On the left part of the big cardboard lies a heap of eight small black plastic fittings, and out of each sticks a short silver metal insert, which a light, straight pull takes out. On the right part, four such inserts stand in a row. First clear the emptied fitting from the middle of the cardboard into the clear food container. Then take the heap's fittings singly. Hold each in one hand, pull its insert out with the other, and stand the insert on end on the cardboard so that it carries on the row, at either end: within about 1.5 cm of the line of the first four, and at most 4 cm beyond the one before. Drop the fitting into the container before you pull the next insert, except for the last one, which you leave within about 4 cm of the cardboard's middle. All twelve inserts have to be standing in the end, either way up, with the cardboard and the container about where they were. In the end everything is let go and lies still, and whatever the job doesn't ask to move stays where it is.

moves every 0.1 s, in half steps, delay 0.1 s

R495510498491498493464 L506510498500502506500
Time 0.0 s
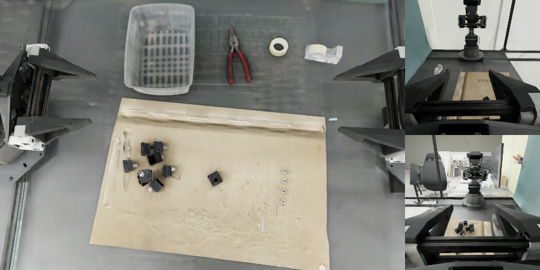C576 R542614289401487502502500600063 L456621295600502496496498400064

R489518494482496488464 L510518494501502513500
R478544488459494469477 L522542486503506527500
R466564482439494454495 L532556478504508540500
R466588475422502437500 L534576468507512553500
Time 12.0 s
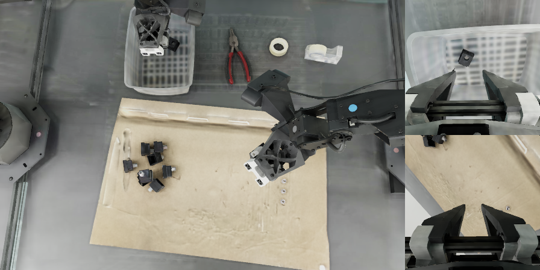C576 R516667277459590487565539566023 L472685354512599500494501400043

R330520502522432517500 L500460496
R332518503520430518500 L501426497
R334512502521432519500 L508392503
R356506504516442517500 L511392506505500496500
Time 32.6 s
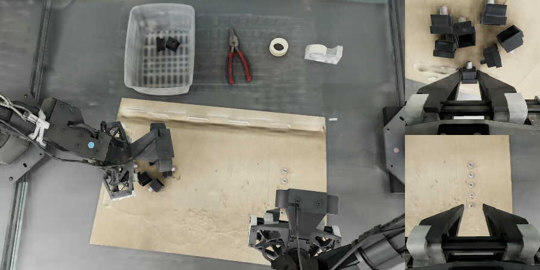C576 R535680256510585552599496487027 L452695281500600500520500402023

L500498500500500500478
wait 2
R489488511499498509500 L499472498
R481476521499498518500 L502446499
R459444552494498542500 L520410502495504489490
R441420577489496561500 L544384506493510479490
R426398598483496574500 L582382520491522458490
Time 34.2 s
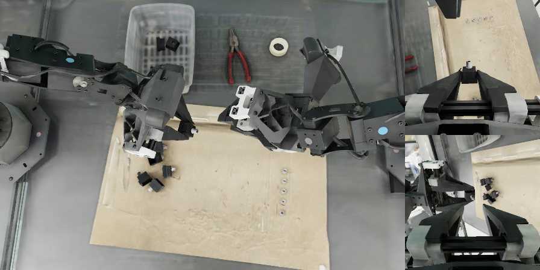C576 R505640292428564524561576481027 L491654291565573478470499405023

R488518496 L537470517495496483490
R491516495 L522480512497496493490
R492516497 L516484513500496494490
R491512495 L515488511
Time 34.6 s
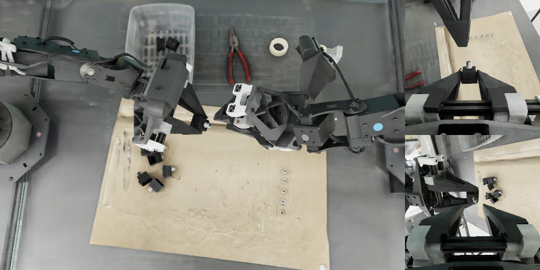C576 R503641292427564523561577480027 L496651292571566476469499405023

R491512495 L514488512
R494508496 L513486510
R497504497 L510490509
L507496506
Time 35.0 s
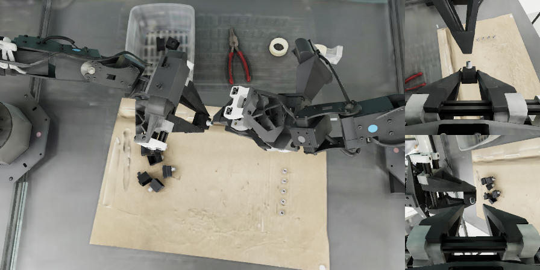C576 R503643292427565523562576481027 L497649293573565477470500405023

L504496505
hold
hold
hold
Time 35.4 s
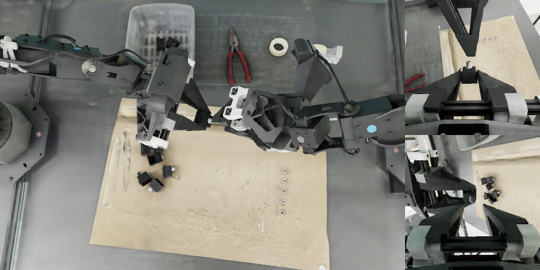C576 R503643292427565523562576481027 L498649294573564478471501404023

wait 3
R496504502
R492508506
R485512506
R482516508
R482512510
R485510511
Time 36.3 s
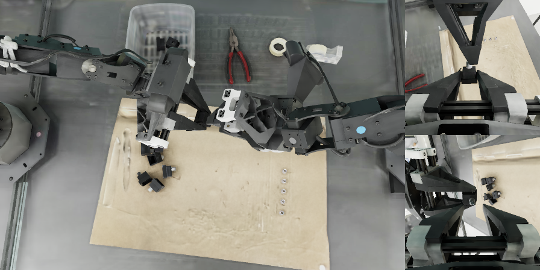C576 R500645292427565522562576482027 L498649294573564478471501404023

R493506509
R498504505
hold
R499498503
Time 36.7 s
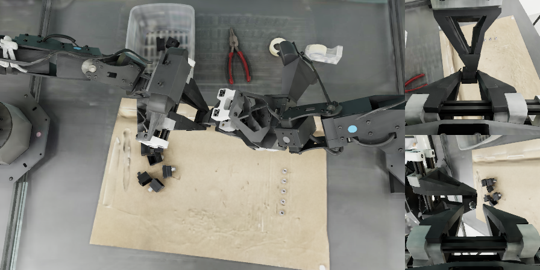C576 R499646293427565522562576482027 L498649294573564478471501404023

R500498504
hold
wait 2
R501500502498500501472
R500498500498500501472
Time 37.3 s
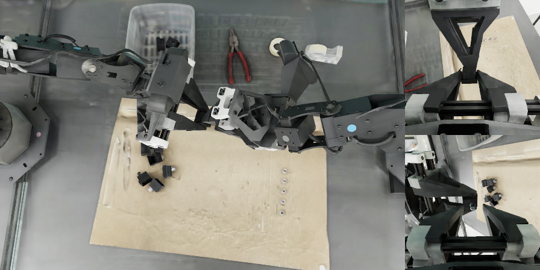C576 R498646293427565522562576481021 L498649294573564478471501404023

R500500500500500500486
R501498502501500502493
R500498500501500502493
R500498500503498501493
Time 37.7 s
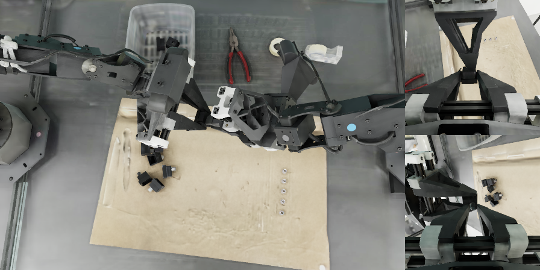C576 R498646293427565522562576480008 L498649294573564478471501404023

R506494498
R511492495
R517484493
R525478492
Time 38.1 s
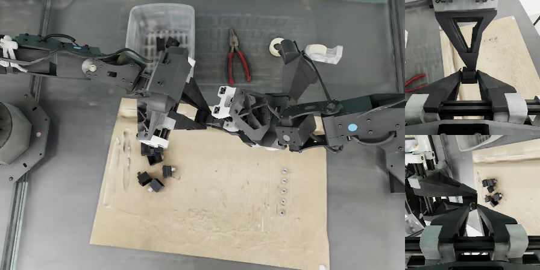C576 R499646293427564523561577481008 L498649294574564478471501404023

R534482482500500494493
R539494469498498486493
R560516427493492462493 L495506513500498506490
R580530395489490442493 L488512529501498513490
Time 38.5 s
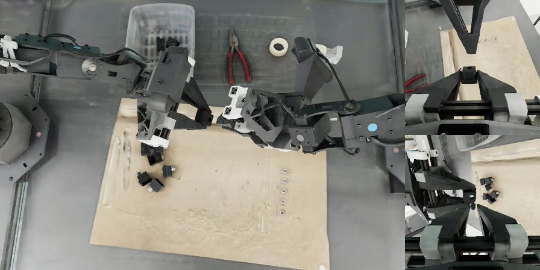C576 R504643291430568523566573481008 L498649294573564478471501404023

R595572365482488427493 L477524570503492527490
R606612349481486419493 L468532611503488538490
R608654349480484417493 L459540645505482548490
R608670355479484420493 L451546657507480553490
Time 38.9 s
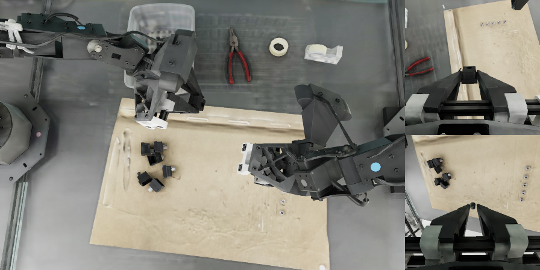C576 R520657269464593512591537483008 L493654306561577481475496403023

R584664391483488438493 L448550661510478554490
R565652423488492455493 L448548661512480556490
R542604461494498474493 L449544653511480552490
R526562485499500487493 L451540646512480549490
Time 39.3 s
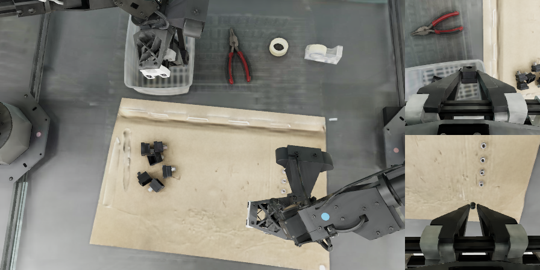C576 R532683251496600501599505488008 L485663333534594491488495401023

R519530494501500493493 L461528614511484537490
R518516497 L470520584509488527490
R519512499 L486506545505494513490
R519510499 L494500522504496505490
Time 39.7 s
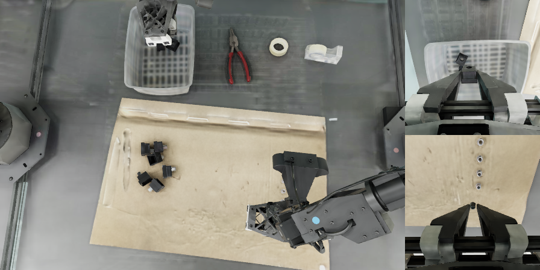C576 R532687250497600501599503488008 L478669351513599498497498400023

R518510497 L498494510
R518508497 L499494507
R516508498 L500494506
R508504499 L500492506
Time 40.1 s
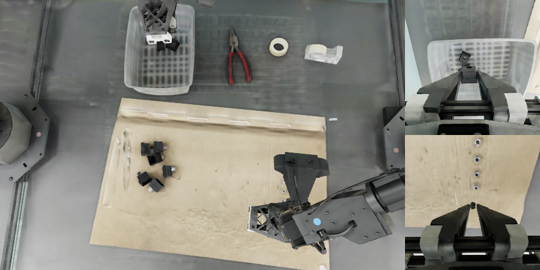C576 R534688250499600501599502489008 L478670352511599499498499400023

R506502500 L500492504
L498494505
L500492504
L501492502
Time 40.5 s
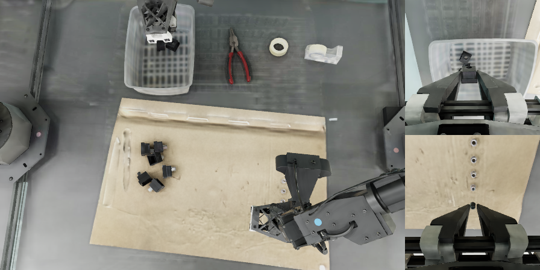C576 R534689250500600501599501489008 L478670353511599499498500400023

L500496500
L502496499
L500496500
L500496500
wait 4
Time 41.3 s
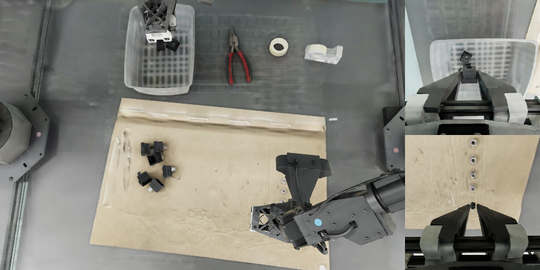C576 R535689250500600502599500489008 L478669353512599500499500400023

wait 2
R500508500 L501518502
R499516498 L501534502
R499526498503500501493 L501564502
R499534498 L496592500496500506490
R501532497 L492596497496500506490
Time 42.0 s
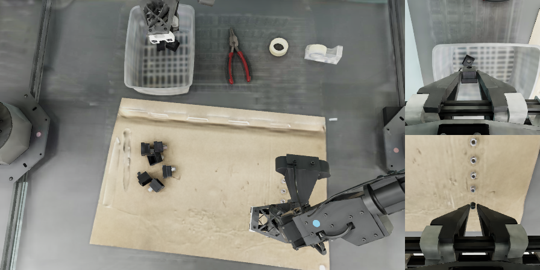C576 R535691250499600502599501488008 L479672354515599502499502400023

R500524500 L490584496496502506490
R501516502 L490560496496502506490
R501512502 L489542494494502507490
R501506502 L487530495496500506523
